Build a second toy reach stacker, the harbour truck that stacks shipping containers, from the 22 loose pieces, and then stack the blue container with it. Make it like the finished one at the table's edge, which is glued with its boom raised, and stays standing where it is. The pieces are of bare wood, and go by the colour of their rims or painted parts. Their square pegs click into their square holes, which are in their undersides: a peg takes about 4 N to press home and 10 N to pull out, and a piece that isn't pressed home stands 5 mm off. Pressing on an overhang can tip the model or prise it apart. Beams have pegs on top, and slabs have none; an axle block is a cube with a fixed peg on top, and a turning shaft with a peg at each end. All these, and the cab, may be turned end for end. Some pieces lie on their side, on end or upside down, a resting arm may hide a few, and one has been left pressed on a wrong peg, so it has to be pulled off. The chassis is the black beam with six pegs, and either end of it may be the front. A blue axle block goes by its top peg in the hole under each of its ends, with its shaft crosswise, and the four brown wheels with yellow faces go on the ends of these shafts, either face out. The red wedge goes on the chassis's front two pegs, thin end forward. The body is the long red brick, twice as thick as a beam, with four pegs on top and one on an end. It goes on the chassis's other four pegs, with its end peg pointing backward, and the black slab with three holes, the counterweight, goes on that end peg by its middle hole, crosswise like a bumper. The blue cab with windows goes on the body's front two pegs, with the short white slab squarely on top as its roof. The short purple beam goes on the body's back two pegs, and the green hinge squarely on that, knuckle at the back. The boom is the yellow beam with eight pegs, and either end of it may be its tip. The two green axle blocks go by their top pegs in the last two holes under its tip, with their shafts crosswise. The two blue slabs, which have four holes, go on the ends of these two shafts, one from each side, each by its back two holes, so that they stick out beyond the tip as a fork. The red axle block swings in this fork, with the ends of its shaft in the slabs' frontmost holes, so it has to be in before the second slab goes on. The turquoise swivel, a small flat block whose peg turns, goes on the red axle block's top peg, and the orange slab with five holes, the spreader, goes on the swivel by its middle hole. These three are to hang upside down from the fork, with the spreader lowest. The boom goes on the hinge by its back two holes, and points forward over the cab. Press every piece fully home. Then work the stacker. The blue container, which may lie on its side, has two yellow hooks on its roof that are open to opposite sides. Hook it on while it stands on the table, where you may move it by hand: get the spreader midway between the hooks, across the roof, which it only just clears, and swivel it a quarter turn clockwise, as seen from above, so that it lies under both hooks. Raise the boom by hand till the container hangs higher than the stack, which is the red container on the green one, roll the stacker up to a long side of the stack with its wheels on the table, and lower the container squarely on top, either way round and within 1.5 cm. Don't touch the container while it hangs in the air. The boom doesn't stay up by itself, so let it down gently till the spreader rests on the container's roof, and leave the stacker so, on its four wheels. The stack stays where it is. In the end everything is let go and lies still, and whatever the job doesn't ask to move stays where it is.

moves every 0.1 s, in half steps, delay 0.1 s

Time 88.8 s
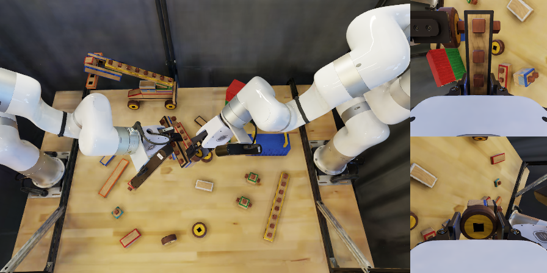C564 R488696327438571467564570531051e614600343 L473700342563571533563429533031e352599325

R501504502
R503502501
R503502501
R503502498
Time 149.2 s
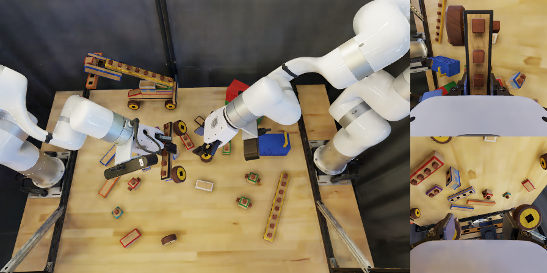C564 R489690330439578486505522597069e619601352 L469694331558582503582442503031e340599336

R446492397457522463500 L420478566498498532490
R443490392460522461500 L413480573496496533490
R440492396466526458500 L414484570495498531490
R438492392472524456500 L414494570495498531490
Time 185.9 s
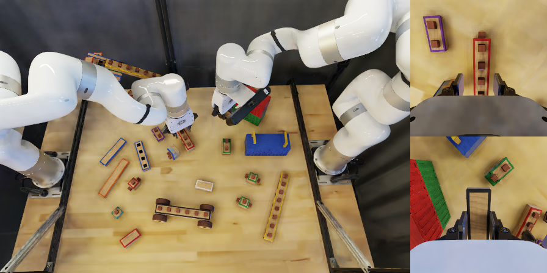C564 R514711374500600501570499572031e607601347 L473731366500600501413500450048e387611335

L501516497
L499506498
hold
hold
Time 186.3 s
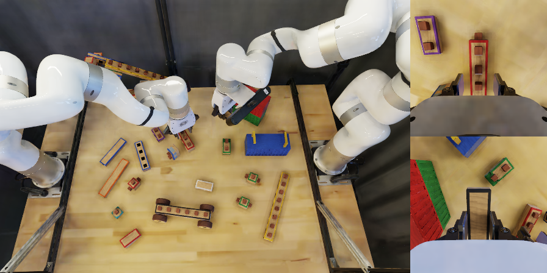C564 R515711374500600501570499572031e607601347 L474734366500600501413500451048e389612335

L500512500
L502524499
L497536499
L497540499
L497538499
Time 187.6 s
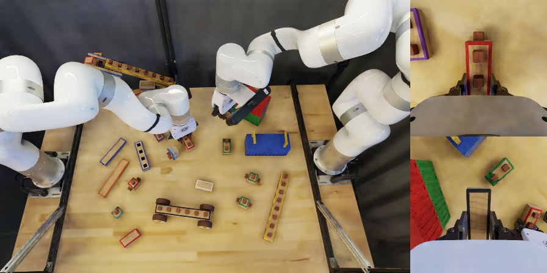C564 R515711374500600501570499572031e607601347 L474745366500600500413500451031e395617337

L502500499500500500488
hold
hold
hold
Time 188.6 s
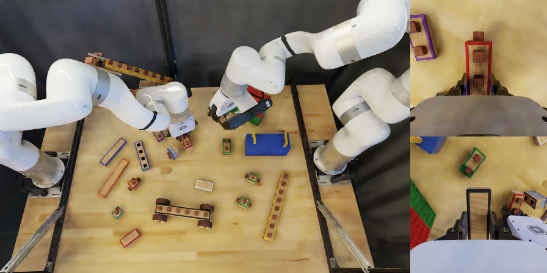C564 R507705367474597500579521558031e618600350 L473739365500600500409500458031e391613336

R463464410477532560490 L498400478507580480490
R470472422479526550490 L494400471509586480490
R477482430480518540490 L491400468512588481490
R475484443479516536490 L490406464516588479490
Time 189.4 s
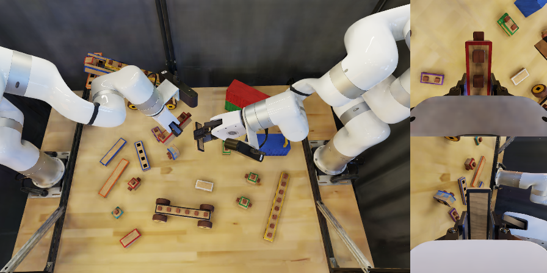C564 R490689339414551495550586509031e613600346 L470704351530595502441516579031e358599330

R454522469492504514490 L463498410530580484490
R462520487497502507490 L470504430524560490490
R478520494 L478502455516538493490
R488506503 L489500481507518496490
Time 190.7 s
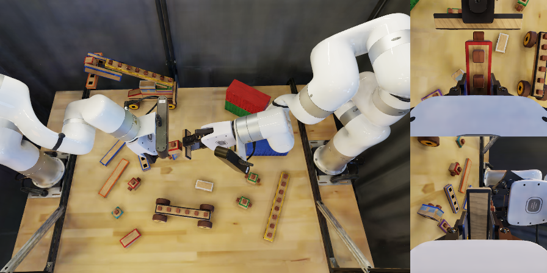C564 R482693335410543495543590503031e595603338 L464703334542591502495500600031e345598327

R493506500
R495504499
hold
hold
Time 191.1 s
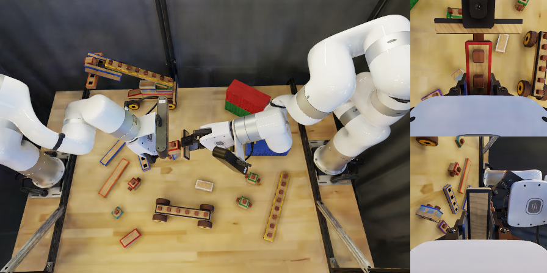C564 R480693334410543495543590503031e593604337 L464704334542591502495500600031e345598327

hold
R496504500
R491506501
R491506501
R493506500
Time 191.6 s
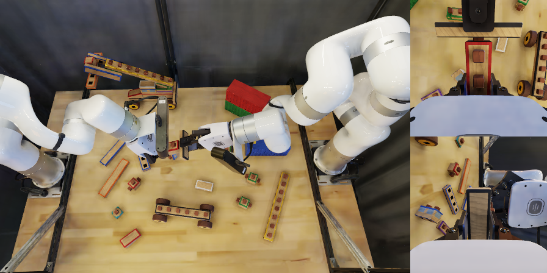C564 R479694334410543495543590503031e592604337 L463704334542591502495500600031e345598327

R494506501
R496506500
R497506499
R498504501501500502490
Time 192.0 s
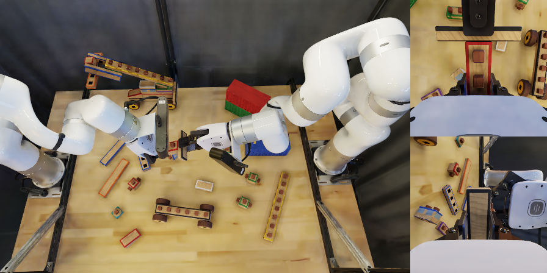C564 R478694334410543495543590503031e591605336 L463704334541591502495500600031e345598327

L503496501
L503496501
L503496501
L503496501
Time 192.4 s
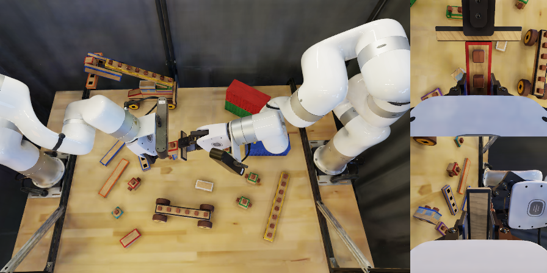C564 R478695334409542495542591503031e590605336 L463704334541591502495500600031e345598327

L503496501
L503496501
L503496501
L504496500
R501500502 L504496500
R503496501 L503496501
R504494500499500498490 L503496501
R503494501 L502496499
R503496501
hold
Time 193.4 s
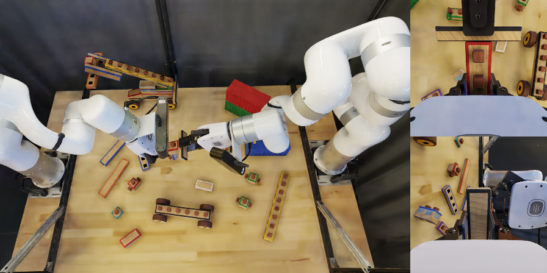C564 R479694334410543495543590503031e591604337 L464703334542591502495500600031e345598327

hold
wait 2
R503498501
hold
R503498501501500497490
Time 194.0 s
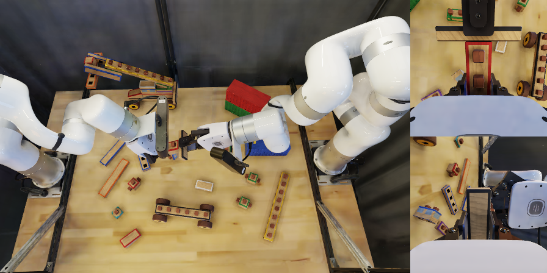C564 R479693334410543495543590503031e592604337 L464703334542591502495500600031e344598327

L498504501
L498504501
L497504499
L497504499
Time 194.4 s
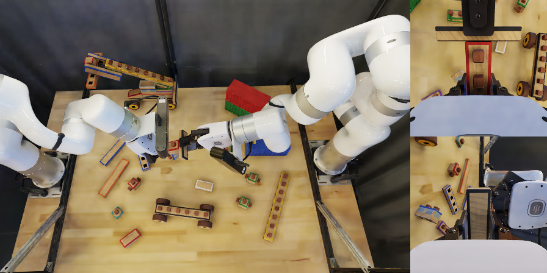C564 R479693334410544495544590503031e593604337 L464703334543590502495500600031e344598327

L497504499
L496504500
L496504500
L497504499
R498502501500502500514 L497504499
R497502499499502503513 L497504499
R496500498499500503510 L498504501
R496500498
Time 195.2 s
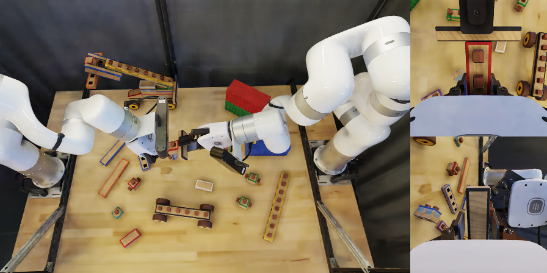C564 R479693334410543496543590502041e593604337 L464703334542591502495500600031e344598327

R511490498
R525484499
R547462500500500496500
R564444502501500490500
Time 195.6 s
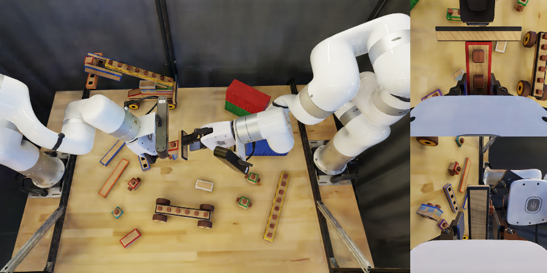C564 R483692335411545496545589503042e599603339 L464703334542591502495500600031e345598327

R549428496498498489500 L500504493494484501490
R531430489497498488500 L501506483487470505490
R522424489498498489500 L506510466477450509490
R521424476500496488500 L508512455468426509490
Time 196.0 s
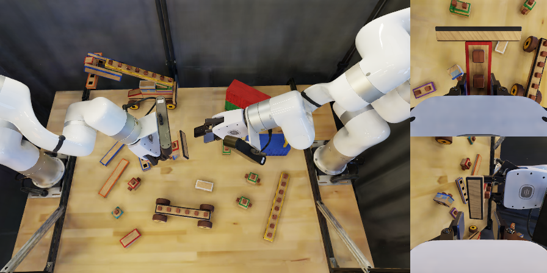C564 R493683338418557498557582503042e626601345 L464705331539592503475508596031e346598327

R525430480501496486500 L509516448469422511490
R531438477502494485500 L511516447471422510490
R534442494503498486500 L511516447474420511490
R536446497504498484500 L509518448475418513490
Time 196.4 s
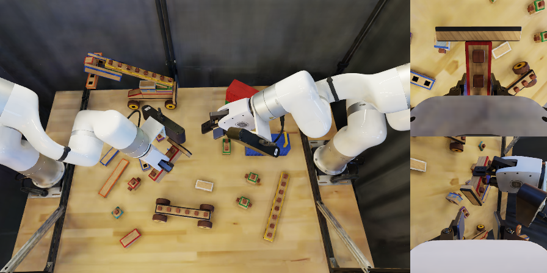C564 R500673336428569496569573503042e645607332 L465708321530595502421523557031e353599326

R573460501503500473500 L511516447478418511490
R607472504502500464500 L510516450479418512490
R616474508504500463500 L509516448481418511490
R616478508504502463500 L509516448483416510490
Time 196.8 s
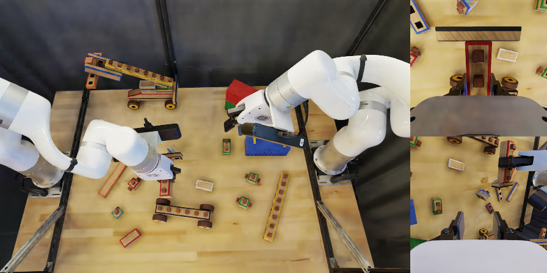C564 R520670336449586497586551505042e658615324 L466712311519598502402519490031e361600326

R601508505503502461500 L509518448486416511490
R584536504503500461500 L510518450487414513490
R567576502502500460500 L512518449489414513490
R549598501501500458500 L511516452492414514490
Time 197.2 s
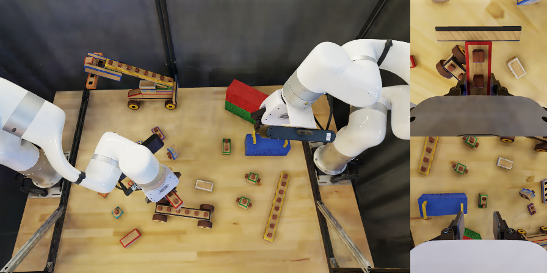C564 R542675338478598500597522505042e661618323 L467715300509600501432507427031e370602325

R538586498500498465500 L511522456494422510490
R524560497500498477500 L511526461496428509490
R511528498501500490500 L506540478498456508490
R502508496 L505550492500484504490
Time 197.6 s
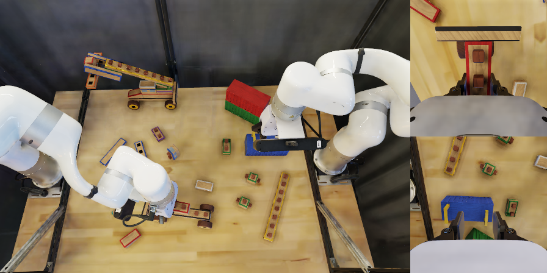C564 R549690339500600501600500505042e655613325 L469720291501600500483500402031e378606323

R498498497 L498542501501494502490
R498498497 L499526498
R498498497 L498510501
R498498497 L498504501
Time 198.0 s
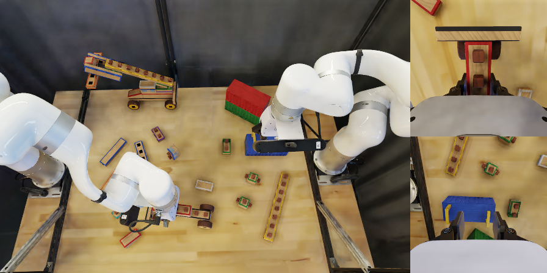C564 R549691339500600501600499505042e654612325 L469727290500600500487500401031e383608322

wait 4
L503502501
L503504501
L501504502
L500504500
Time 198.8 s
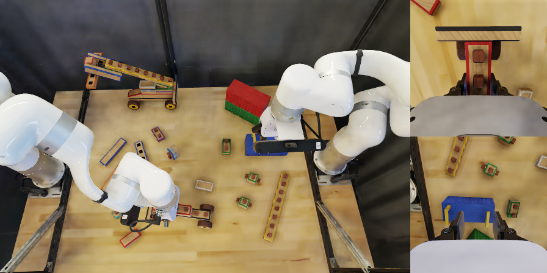C564 R549691338500600501600500505042e654612325 L469728290500600500487500401031e383608322

L500506500
L498508501
L498506501
hold
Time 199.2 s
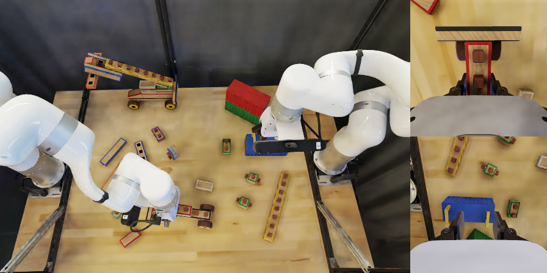C564 R549691338500600501600500505042e654612325 L469729291500600500487500401031e384608322

hold
hold
L496508500501500502490
L494516501
L494516501
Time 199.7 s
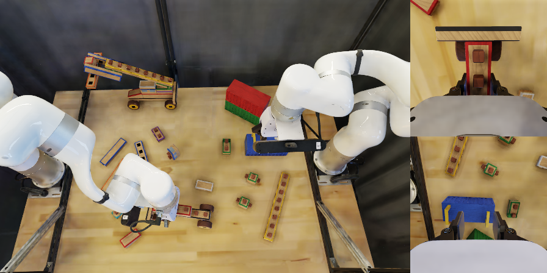C564 R549691338500600501600500505042e654612325 L469730291500600500487500401031e384609322

L490518503500500504490
L489518504
L490516503
L489514502
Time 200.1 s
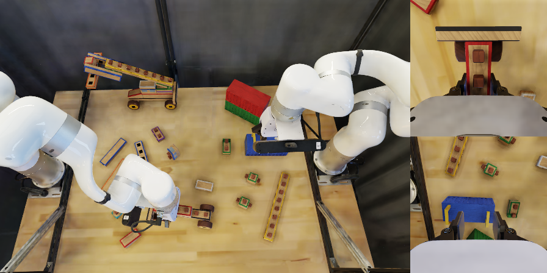C564 R549691338500600501600500505042e654612325 L469731291500600500487500401031e385609322

L490512503
L490512503
L489512502
L488512503
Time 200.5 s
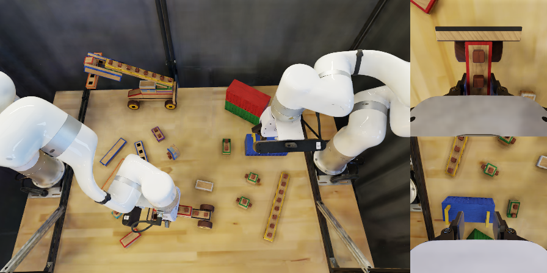C564 R549691338500600501600500505042e654612325 L469731291500600500487500401031e385609322

L489512504
L488512503
L488512503
L489512504
L490512503
L492508502499500503514
L496504500501500502514
L502498499500498500511
L508492498
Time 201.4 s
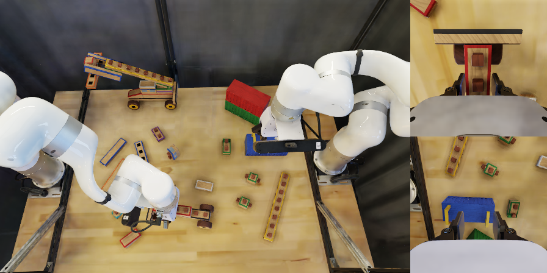C564 R549691338500600501600500505042e654612325 L468732291499600500488500401042e385609322

L504480500
L503468501
L490448492501492497505
L476436484501484497505
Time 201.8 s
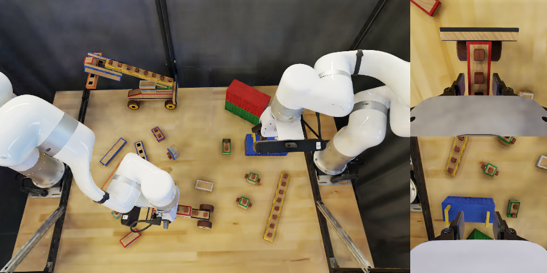C564 R549691338500600501600500505042e654612325 L468727290499600500490500401045e382608322

L444454464499468498500
L418480451499450498500
L395498444501448502500
L393500445501444502500
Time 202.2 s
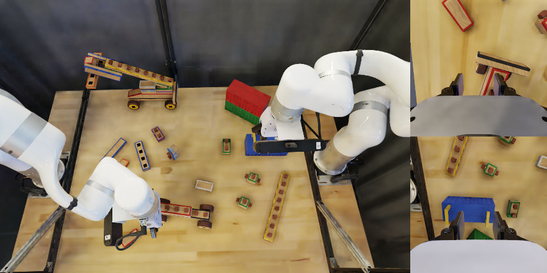C564 R549691338500600501600500505042e654612325 L455720282500600499521499402048e371603321

L402524449502444499500
L411548453502446499500
L429570470501460502500
L451578480501472502500
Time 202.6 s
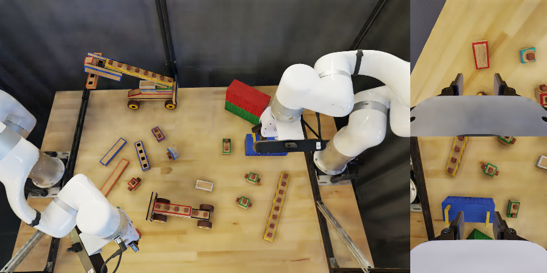C564 R549691338500600501600500505042e654612325 L437727271501600499561499420048e364601319

L472562496502484503500
L487540501
L499516503
L498506501
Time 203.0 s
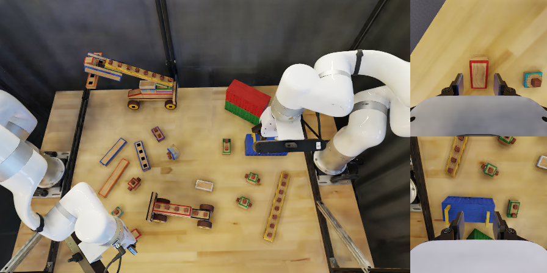C564 R549691338500600501600500505042e654612325 L432737269501600500568500427048e369603317

hold
hold
L500512500
L500526500
L497534502
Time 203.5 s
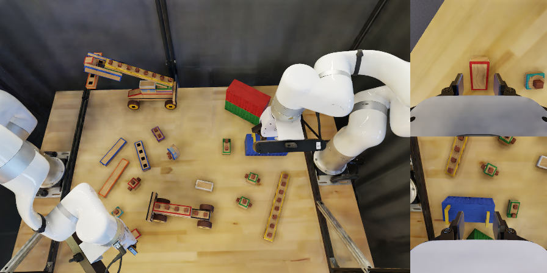C564 R549691338500600501600500505042e654612325 L432739269501600500568499427048e371603316

L497536502
L497528502
L498518504
L498508501498500501470
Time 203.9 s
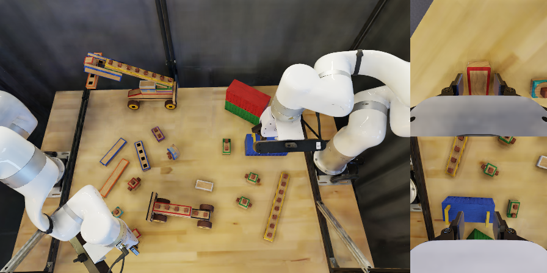C564 R549691338500600501600500505042e654612325 L432745269501600500568500427048e375605314

L498504501498500501470
L498500501501500502479
L500500500501500502489
L502500499500500500488
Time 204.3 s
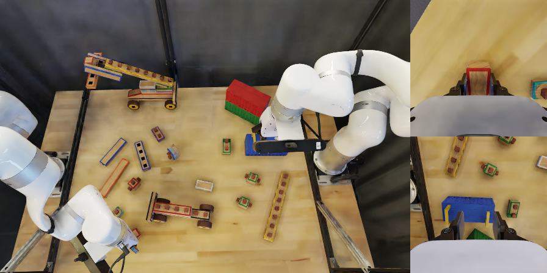C564 R549691338500600501600500505042e654612325 L432745269500600500568500427031e376606314

L500500500500500500488
hold
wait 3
L500490500
L500480500
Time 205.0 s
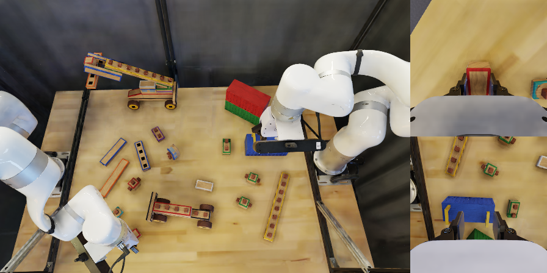C564 R549691338500600501600500505042e654612325 L432745269499600500568500426031e375605314

L510446501499506498490
L518416503499512498490
L541388503498522497490
L555378507498532497490
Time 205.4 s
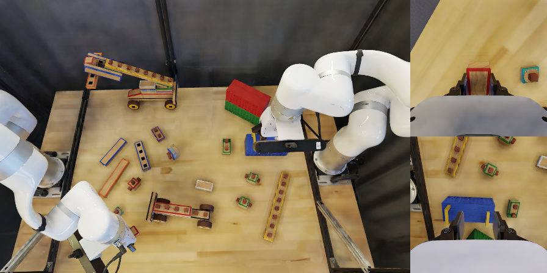C564 R549691338500600501600500505042e654612325 L433733271498600501561502421031e368602317

L582398512497534495490
L599426518497536495490
L615464529499534498490
L629488533499534498490
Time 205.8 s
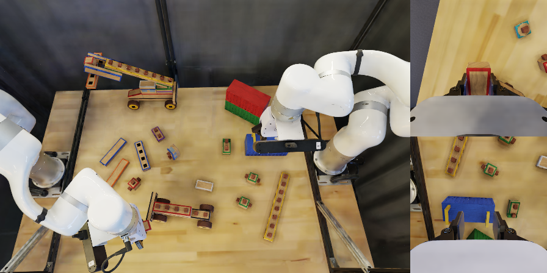C564 R549691338500600501600500505043e654612325 L449715274499600500536500407031e367602320

L631502536500534500490
L631502536500534500490
L630502534498536501490
L631502536499534498490
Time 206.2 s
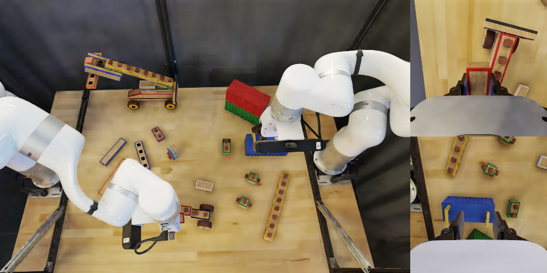C564 R549691338500600501600500505043e654612325 L476714282499600500506501400031e384609319

L602518528499526498490
L572534520500518500490
L529552510500508500490
L501562506
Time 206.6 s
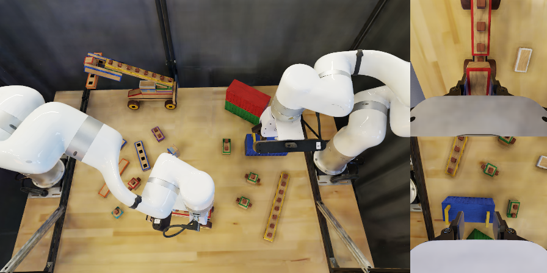C564 R549691338500600501600500505043e654612325 L494719287500600500488500401031e397619318

L489548504
L492530502
L497510499
L497504499
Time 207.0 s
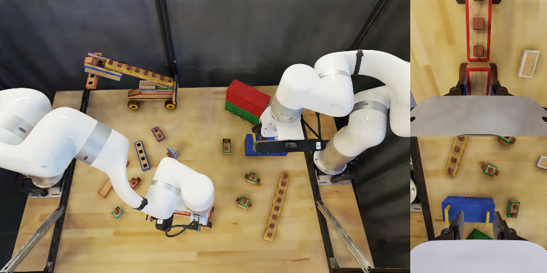C564 R549691338500600501600500505043e654612325 L493727288500600500488500401031e399621318

hold
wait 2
L500502500
L496504500
L494506501
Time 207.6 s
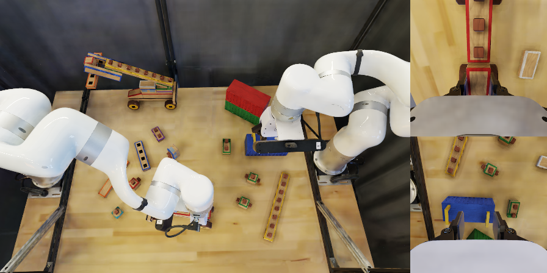C564 R549691338500600501600500505043e654612325 L493727287500600500488500401031e399621318

L498506501
L500506500
L498508501
L498506501
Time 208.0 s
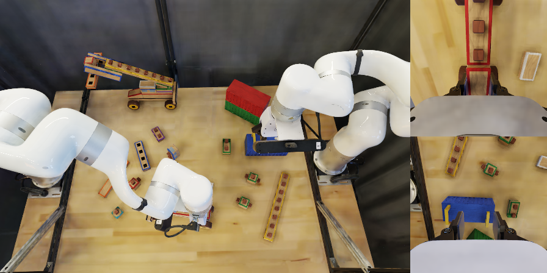C564 R549691338500600501600500505043e654612325 L493728288500600500488500401031e399621318

L498504501
hold
hold
L498508501
L498514501501502502490
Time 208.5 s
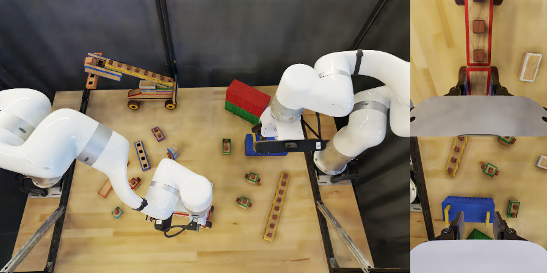C564 R549691338500600501600500505043e654612325 L492729288500600500488500401031e399621318

L496514500
L496514500
L494514501
L494512501
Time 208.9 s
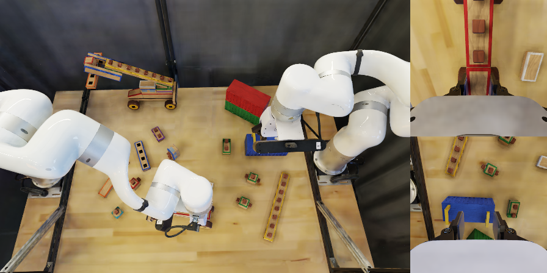C564 R549691338500600501600500505043e654612325 L493731288500600500487500401031e400621318

L492510502
L494510501
L494510501
L494510501
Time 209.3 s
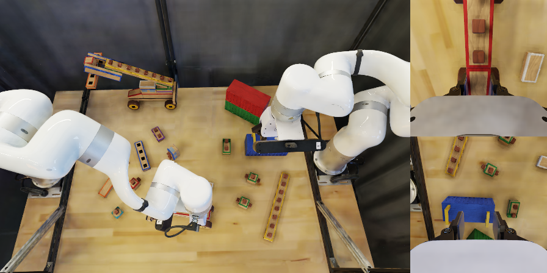C564 R549691338500600501600500505043e654612325 L493731288500600500487500401031e400622318

L494510501
L494510501
L494510501
L494510501
L494510501
L494510501
L496506500499500503514
L497504499499500503514
L500498500500500500511
L504492500
